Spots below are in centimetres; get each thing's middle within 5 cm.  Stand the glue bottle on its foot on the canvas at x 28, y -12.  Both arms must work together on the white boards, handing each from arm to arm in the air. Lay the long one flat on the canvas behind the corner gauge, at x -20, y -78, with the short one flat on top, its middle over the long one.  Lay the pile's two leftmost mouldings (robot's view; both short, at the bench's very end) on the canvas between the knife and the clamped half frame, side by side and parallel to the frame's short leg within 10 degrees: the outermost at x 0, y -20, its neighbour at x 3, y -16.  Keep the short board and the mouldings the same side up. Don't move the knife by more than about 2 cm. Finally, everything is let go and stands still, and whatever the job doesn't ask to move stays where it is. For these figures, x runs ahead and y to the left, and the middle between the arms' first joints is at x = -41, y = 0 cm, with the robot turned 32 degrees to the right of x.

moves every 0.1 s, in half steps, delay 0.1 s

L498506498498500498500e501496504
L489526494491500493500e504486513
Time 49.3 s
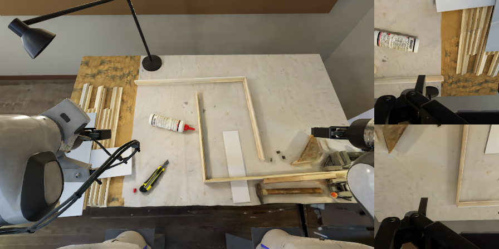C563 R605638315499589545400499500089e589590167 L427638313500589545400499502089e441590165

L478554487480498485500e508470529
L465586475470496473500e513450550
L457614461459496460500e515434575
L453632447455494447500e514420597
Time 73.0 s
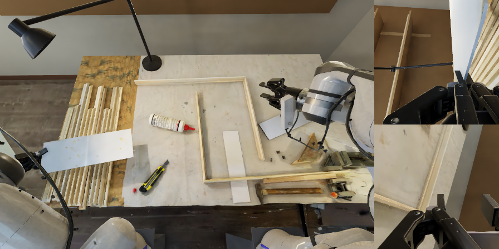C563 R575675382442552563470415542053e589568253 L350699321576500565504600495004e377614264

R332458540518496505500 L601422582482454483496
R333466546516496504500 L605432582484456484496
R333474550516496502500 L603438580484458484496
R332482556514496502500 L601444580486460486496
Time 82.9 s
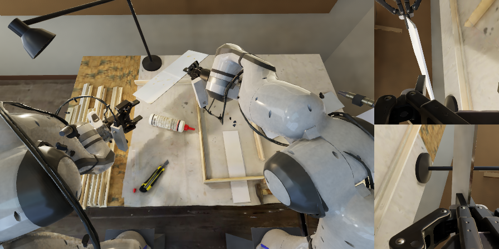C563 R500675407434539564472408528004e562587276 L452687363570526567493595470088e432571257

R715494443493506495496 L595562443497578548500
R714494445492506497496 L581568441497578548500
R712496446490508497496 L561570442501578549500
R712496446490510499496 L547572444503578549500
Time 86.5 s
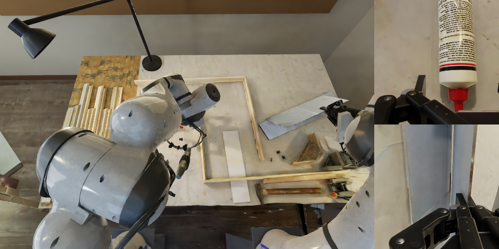C563 R665709377471567568474426562004e608589283 L477712360451586513528501596088e465581269

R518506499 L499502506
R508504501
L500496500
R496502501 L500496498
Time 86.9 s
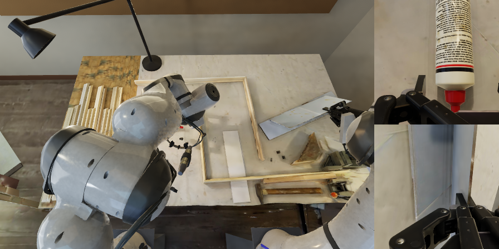C563 R668710377471567569474425561004e610591284 L477713362451586514527500596088e465582270

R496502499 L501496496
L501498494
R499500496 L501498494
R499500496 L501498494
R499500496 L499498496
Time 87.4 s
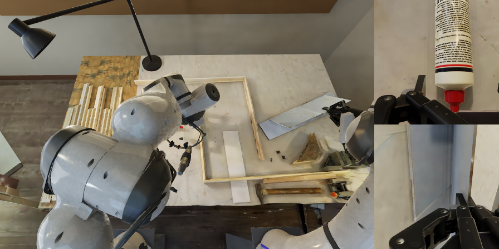C563 R668710378471567569474425561004e610591284 L477712362451586514528500596088e465582270

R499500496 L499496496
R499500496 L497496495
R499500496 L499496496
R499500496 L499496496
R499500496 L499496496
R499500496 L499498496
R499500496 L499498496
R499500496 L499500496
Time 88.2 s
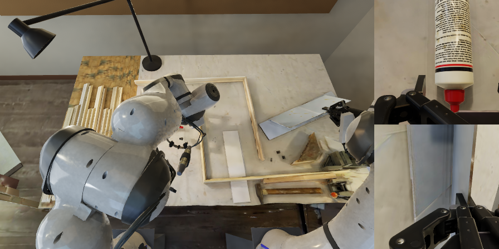C563 R668710378471567569474425561004e610591284 L477712362451586514528500596088e465582270

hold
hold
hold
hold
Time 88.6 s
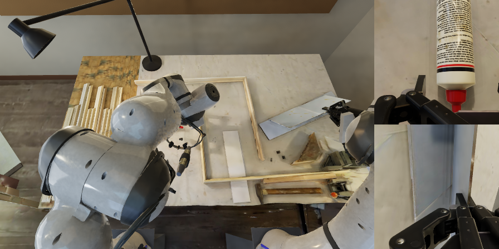C563 R668710378471567568473426562004e610591284 L477712361451586514528500596088e465582270

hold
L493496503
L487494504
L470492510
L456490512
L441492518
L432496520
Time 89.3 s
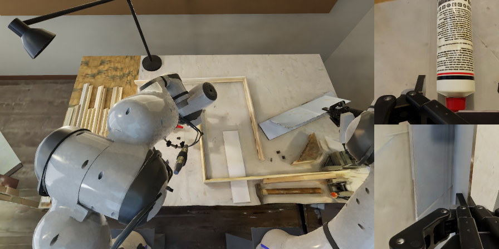C563 R668710377471567568474426562004e610590284 L473711362451586514527500596088e463581270

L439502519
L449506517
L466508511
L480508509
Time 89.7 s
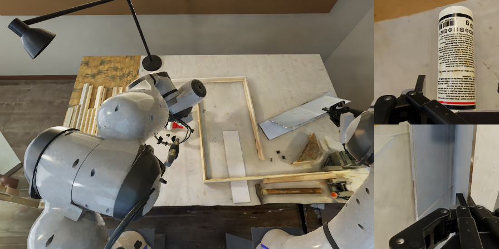C563 R668710377471567568474426562004e610590284 L464711364451586513526500597088e461581270

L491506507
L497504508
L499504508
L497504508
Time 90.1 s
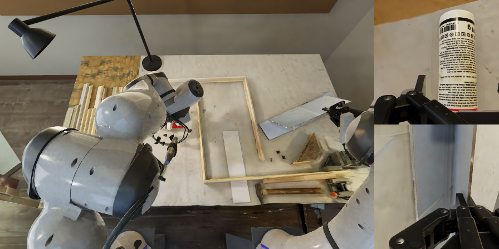C563 R668710377471567568474426562004e609590284 L463712365451586513526500597088e460581270

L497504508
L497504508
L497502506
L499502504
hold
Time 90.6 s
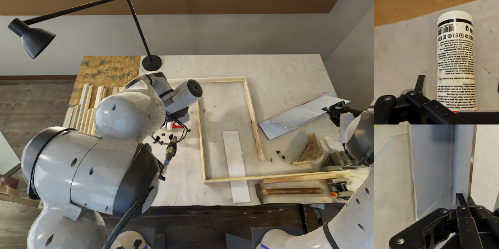C563 R668710377471567568474426562004e609590284 L462712365451586514527500596088e460581270

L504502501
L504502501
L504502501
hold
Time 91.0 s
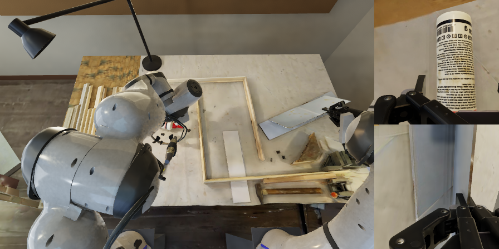C563 R668710377471567568474426562004e609590284 L462712365452586514528500596088e460581270

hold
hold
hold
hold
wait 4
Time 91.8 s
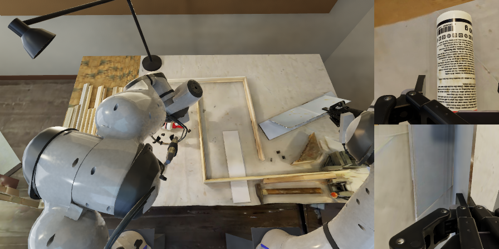C563 R668710377471567568474426562004e609590284 L462712365451586514528500596088e460581271

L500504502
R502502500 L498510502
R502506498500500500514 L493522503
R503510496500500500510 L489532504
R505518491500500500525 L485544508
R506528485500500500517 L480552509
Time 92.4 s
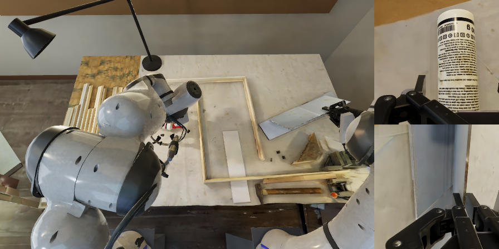C563 R668710377471567568474426562014e610590284 L461715365451586513528501596088e461582272

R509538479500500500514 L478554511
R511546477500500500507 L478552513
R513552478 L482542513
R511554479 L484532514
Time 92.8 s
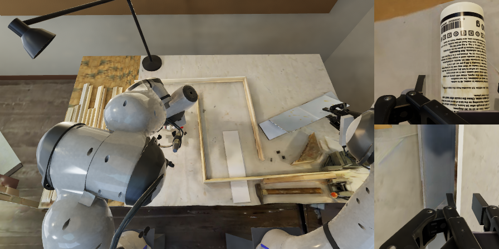C563 R669713374472568568475427563030e610591284 L458722365452587512528502596088e462585275

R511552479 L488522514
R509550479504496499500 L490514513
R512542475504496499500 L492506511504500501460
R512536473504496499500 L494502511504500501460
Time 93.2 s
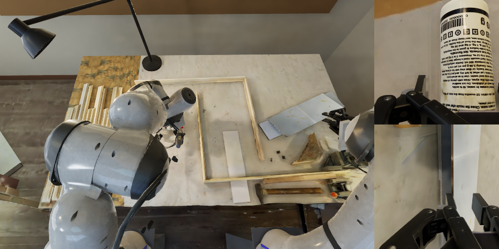C563 R670718371472569567476427564030e612593286 L457726366452587512527502596087e463587277

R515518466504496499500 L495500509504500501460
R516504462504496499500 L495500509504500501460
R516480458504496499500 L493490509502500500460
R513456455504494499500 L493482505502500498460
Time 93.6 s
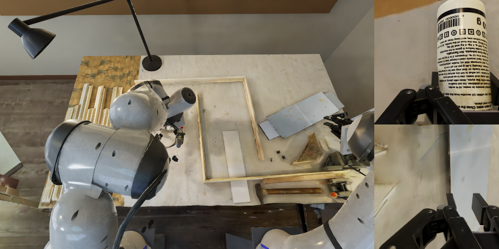C563 R674720366473568568476427564030e613592284 L457726367452587513527501596058e463588278

R506426456504494499500 L493454509501496492460
R502400460504494499500 L496426514500494486460
R493382465 L495392521500488472490
R486374470 L495366523500484462490
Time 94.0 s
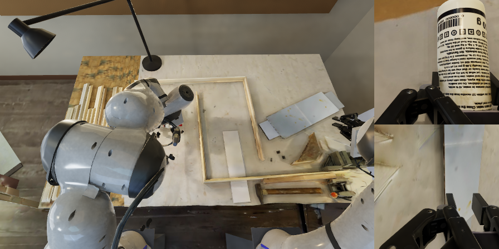C563 R677710362473568568474427563030e613588280 L456723369454588513525499597058e461586277

R481376475 L488362527500480447490
R479384479 L484368526501476437490
R481408481498498502520 L484396526502476430490
R483428481498498502520 L488420527505476428490
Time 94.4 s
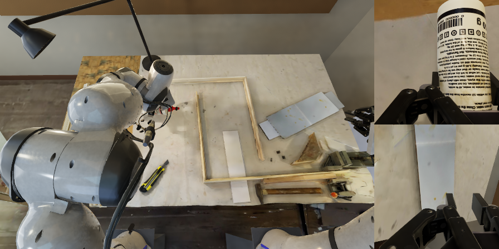C563 R677689359472566569474425561032e610578268 L453705376481598509509493599058e450580272

R486458484498500502540 L494446527509476426490
R490478486496500499532 L500462528511476425490
R493496491496500499539 L506472529513476425490
R495506493494500497530 L506476529513476425490
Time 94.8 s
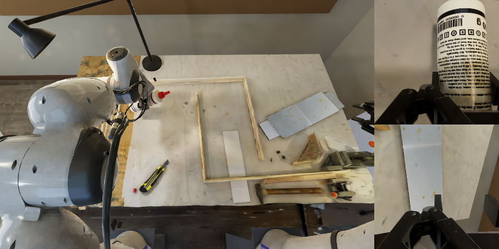C563 R676682358471566570475424560067e609574262 L450700380518598512490490599058e440578270

R495508495494500497522 L506482529515474425490
R497508495496500497513 L508488527515474425490
R497508495496498497505 L510492526513476423490
R499506494 L515492524513476423490
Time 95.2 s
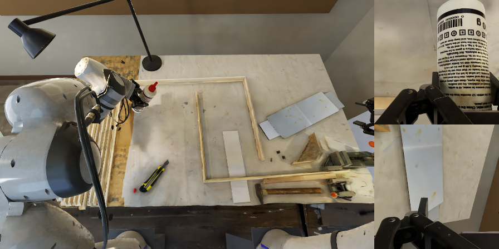C563 R675682358471566569475425561089e608574262 L448701383545586522473490596058e433579272

R499506494 L514492526515478427490
R499504496 L516492529516478432490
R498502498 L516490529515482442490
L516488527513486451490
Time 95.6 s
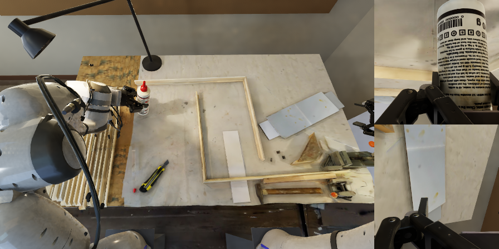C563 R675683357471567568474426562089e608574262 L448704384568566533458497591058e424584276

L516484527511492465490
L517478525510494475490
L517472523509496483490
L517468519508498487490
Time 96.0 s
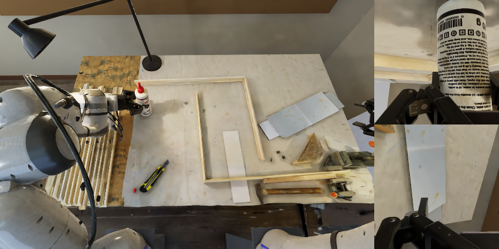C563 R675683357471567568473426562089e608574261 L448707385574555538454501589058e419588279

L516464516507500491490
L514464514507500491490
L512466512505500491490
L513468510505500491490
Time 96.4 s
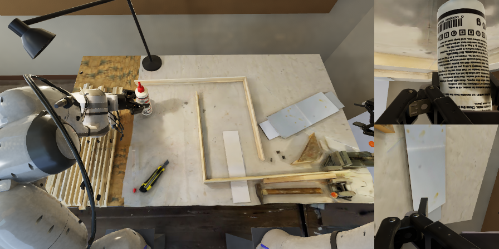C563 R675683357471567568473426562089e608574261 L449707386575554539454501589058e419588279

L509474507505498493490
L505480505503498494490
L502488500
L500492498
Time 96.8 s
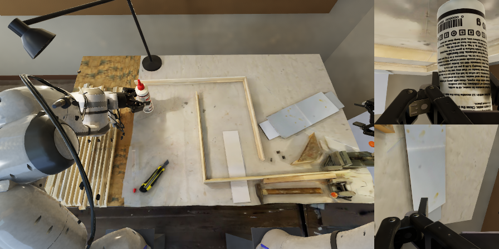C563 R675683357471567568473426562089e608574261 L450704388577550540453501588058e418588279

L501496496
L501496496
L501498496
L501498496
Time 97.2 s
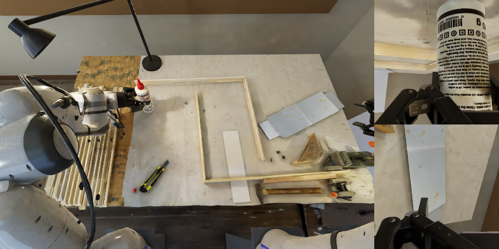C563 R675683357471567568473426562089e608574261 L450703388577550540453501588058e418588279

L501500496
L501502494
L501502494
L501502496
hold
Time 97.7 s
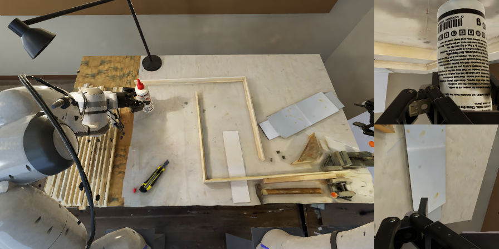C563 R675683357471567568473426562089e608574261 L450703388577550540453501588058e418588278

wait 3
L500504500
L500506500
L500512500
L500518502
L500526502
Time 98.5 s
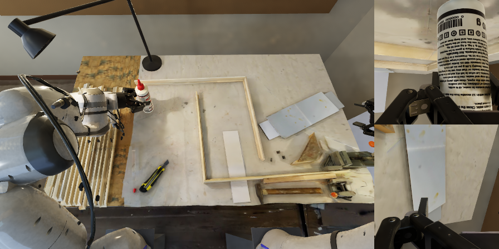C563 R675683357471567568473426562089e608574261 L450703387577550540453501588058e418588278

L497532504
L497536506
L497538508
L495534509
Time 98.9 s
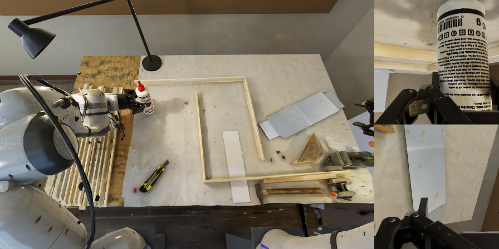C563 R675683357471567568473426562089e608574261 L451705386577550540453502588058e418588279

L494530511
L490522511
L486516510
L464506499503500505531
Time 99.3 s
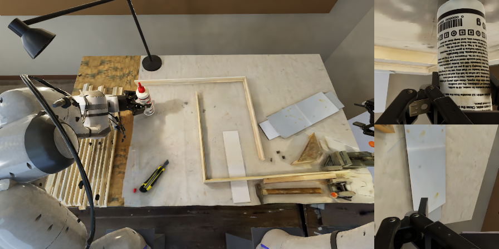C563 R675683357471567568473426562089e608574261 L451707385577550540453503588058e418589279

L443496486504500503531
L406480464499498504531
L379468442495496505524
L353470414484490512514
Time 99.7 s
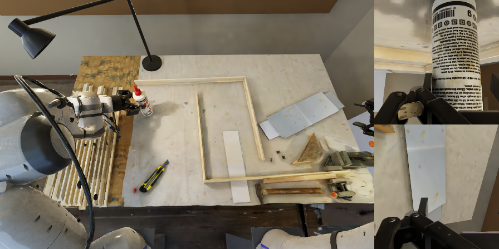C563 R675683357471567568473426562089e608574261 L442704385576549542451501587078e416587277

L340472396474484514505
L335480387463474519500
L337486385454466522500
L339496385448460525500
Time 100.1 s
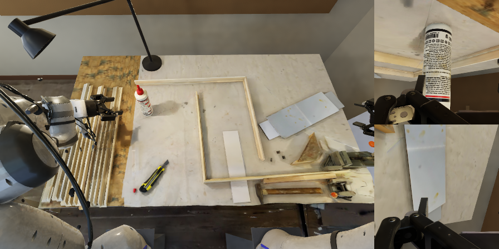C563 R675683357471567568473426562089e608574261 L416699372568558545441507580089e416580267

L336508389443456528500
L332518392441454530500
L330526394441452532500
L331536400441450532492
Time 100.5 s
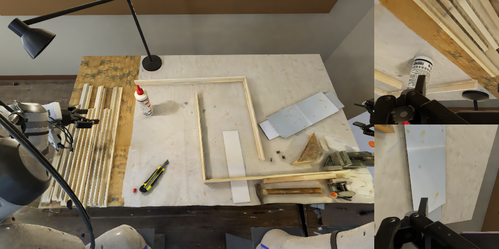C563 R675683357471567568473426562089e608574261 L391697356551576541423519561089e418574258

L334544405438450533492
L347552415438450533474
L353556426438450533480
L371562445445454532463
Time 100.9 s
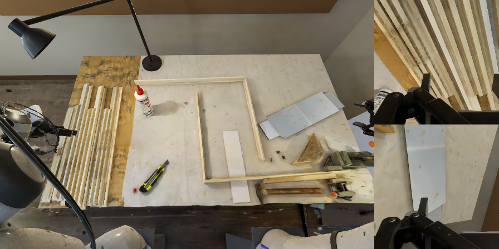C563 R675683357471567568473426562089e608574261 L367700340531592526408522531073e418573255

L381570458449458531473
L401576475457468528472
L415580485464476525481
L434572496473486518491
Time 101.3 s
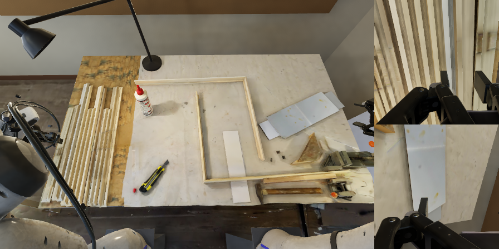C563 R675683357471567568473426562089e608574261 L353706330517598509401516505034e416575259

L445564502482494515500
L454550507486500512500
L460540508490504513500
L466530509492506511500
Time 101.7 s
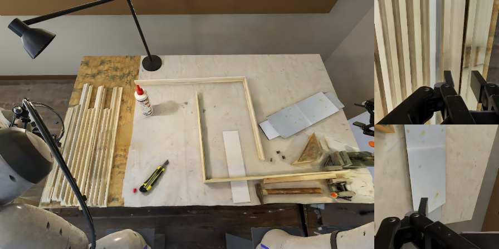C563 R675683357471567568473426562089e608574261 L349713329514599503401514497030e414579264

L470524510492506511500
L474520510492506511500
L474520510492508511500
L474520510493508509500
